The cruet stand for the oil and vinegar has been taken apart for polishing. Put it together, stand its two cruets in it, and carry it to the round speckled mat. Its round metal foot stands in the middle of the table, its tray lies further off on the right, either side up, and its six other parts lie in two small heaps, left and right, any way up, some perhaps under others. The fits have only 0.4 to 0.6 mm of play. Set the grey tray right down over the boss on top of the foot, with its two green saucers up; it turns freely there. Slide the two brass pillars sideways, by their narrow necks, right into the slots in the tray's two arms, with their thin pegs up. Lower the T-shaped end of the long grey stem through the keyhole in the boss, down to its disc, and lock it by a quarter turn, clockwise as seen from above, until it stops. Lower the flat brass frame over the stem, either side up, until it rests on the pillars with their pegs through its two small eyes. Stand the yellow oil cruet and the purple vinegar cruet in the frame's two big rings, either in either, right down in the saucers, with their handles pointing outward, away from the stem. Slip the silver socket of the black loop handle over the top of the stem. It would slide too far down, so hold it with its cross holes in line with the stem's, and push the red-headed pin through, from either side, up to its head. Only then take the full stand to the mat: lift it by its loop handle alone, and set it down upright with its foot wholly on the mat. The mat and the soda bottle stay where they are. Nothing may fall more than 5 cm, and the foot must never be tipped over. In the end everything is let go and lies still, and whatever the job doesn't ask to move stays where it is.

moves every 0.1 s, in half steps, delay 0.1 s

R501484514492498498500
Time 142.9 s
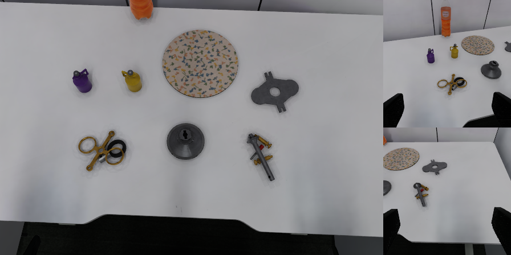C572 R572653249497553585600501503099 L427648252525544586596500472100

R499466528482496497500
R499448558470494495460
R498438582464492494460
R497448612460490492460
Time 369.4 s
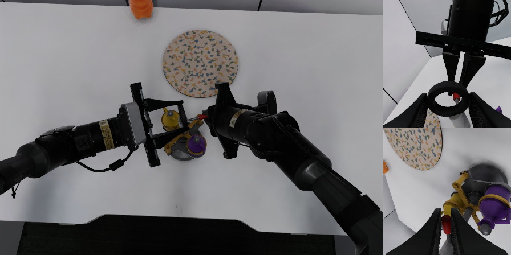C572 R510682312457579544515554417009 L494671310595517528520539410045

hold
hold
hold
R500500502502500498493
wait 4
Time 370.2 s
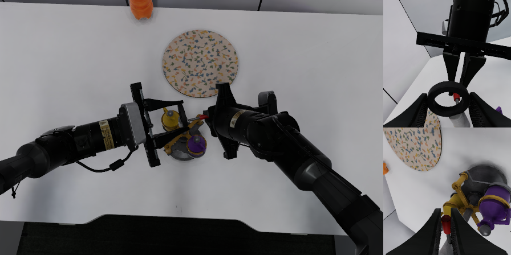C572 R510682312458579544514554417009 L494671310595517528520539410045

hold
hold
hold
hold
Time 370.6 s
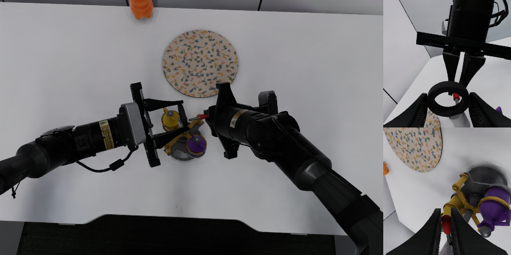C572 R510682312458579544515554417009 L494671310595517528520539410045

L500498502
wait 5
R500502500
R502504500498496500493
R502506500498494500493
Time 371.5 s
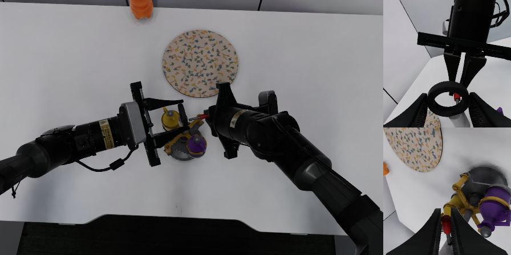C572 R510682312458579545515554417009 L494671310595516528520539410045

R500508498498490500493
R498508496496494500493
R498508496496496500493
R500508496
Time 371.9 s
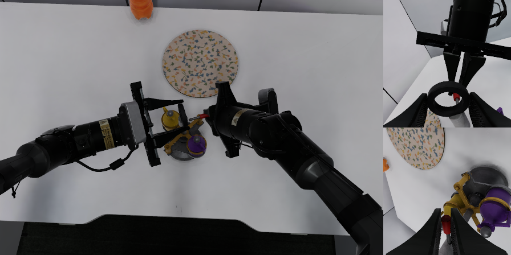C572 R510682312456579544518555419009 L494671310595516528520539410045

R500508496
R500508496
R500508496
R500504498
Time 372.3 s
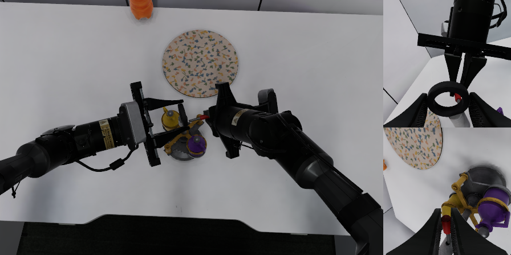C572 R510683312456579543518554418009 L494671310595516528520539410045

hold
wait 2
R498496502
R498494504
R498494504
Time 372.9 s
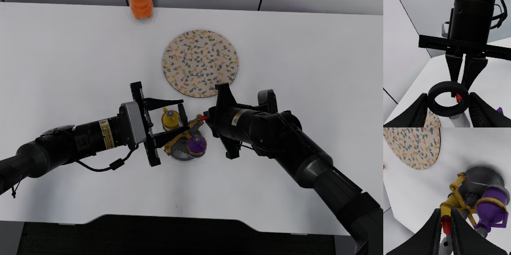C572 R510683312456580542519553418009 L494671310595516528520539410045

R498494504
R500496504
R500496504
R500496502
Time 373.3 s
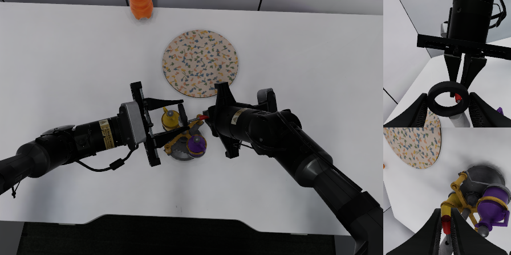C572 R510683312456580542519553418009 L494671310595516528520539410045

R500496502
hold
hold
hold
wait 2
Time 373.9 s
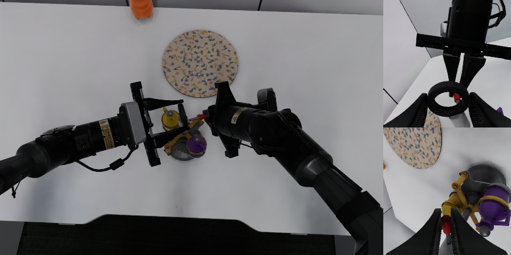C572 R510682312456579542518553417009 L494671310595516528520539410045

R496500498
R490500496
R488500497
R486500497
R488500499
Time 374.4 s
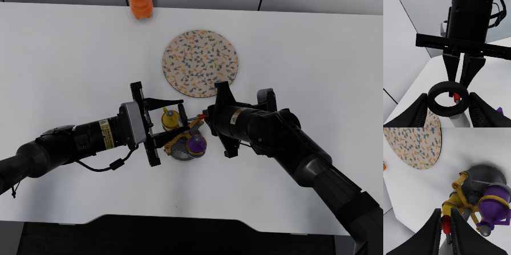C572 R510682312456580542517553417009 L494671310595516528520539410045

R492500498
R494500498
R494500500
R496500500
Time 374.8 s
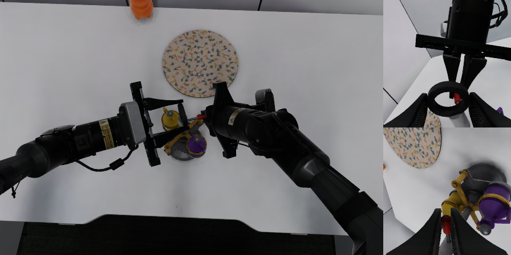C572 R509682312456580542517553417009 L494671310595517528520539410045

R496500500
R496500500
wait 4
R494500498
R490500496
R492500496
R492500496
R492500496
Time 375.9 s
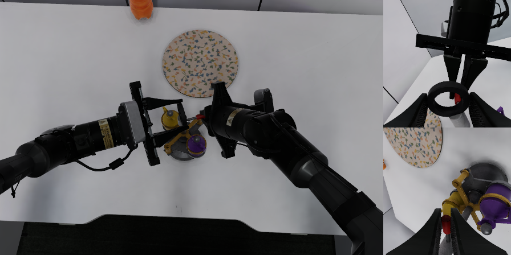C572 R508682312457579543518554418009 L494671311595517528520538410045

R494500496
R494500496
R494500496
R494500496
R494500496
R494500496
R494500496
R496500496
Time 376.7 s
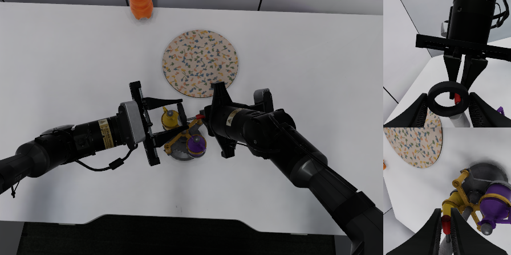C572 R508682312457580543518554418009 L494671311594517528520538410045

R496500496
R496500496
R496500498
R496500496
R496500496
R496500498
R496500498
R496500498
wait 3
R502500500
R506500502
R504500502
R504500502
R504500502
R504500502
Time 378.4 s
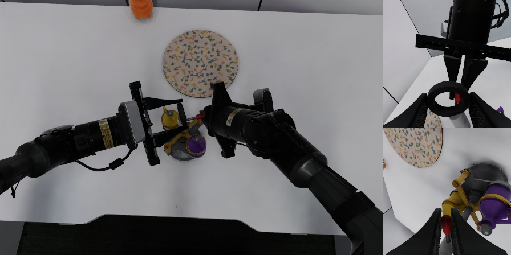C572 R508682312457580543518554418009 L494671311594517528520538410045

R504500502
R504500502
R504500502
R504500502
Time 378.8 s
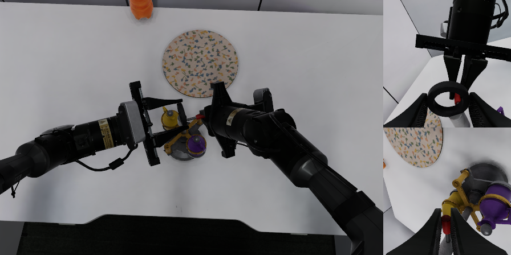C572 R508683312456579542519554418009 L494671311594517528520538410045

hold
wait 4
L500500500500504500490
L500500500500506500490
L500500500500510500490
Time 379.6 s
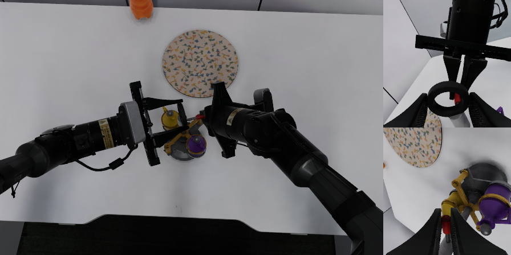C572 R509683312456580542518553417009 L494671310595517528519539410045

L498500500498514500490
L498500498498514500490
L498500498500512500490
L498500498500502498490
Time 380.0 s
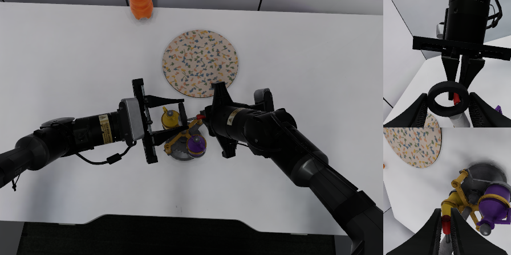C572 R509683312457580542518553417009 L494671311596518522514538409045

L498500498500494498490
L498500498500490498490
L498500498500486498490
L498500500500484500490
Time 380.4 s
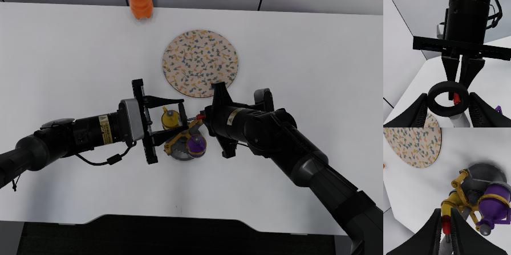C572 R509683312457580542518553417009 L494671311596517523515539409045

L498500500498484500490
L498500500498484500490
L498500500498482500490
L498500500500486500490
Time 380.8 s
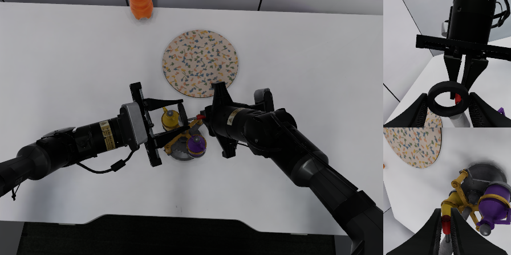C572 R509683312457580542518553417009 L494671310593517531523539411045

L498500500500492500490
L498500500500500500490
L496500500498506500490
L496500500498512500490
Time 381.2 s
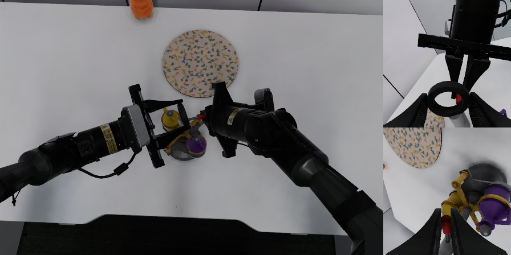C572 R509683312457580542518553417009 L494671310592517535526539412045

L496498500498514500490
L496498500498510498490
L496500500500506498490
hold
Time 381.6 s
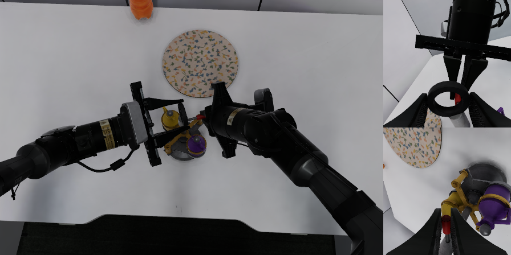C572 R509683312457580542518553417009 L494671310594518529521539410045

hold
hold
hold
hold
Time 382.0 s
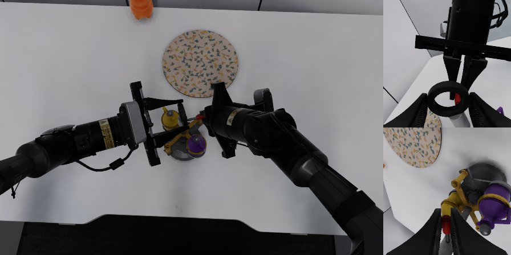C572 R509683312456580542518553417009 L494671310594517528520539410045

hold
hold
L500500500500504500490
L502500500500510500490
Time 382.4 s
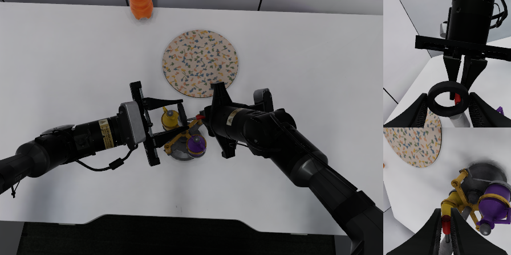C572 R508683312456580542518553417009 L494671310595517528519539410045

L502498498498518500490
L500498498498524502490
L500498496500526502490
L502498496500528500490
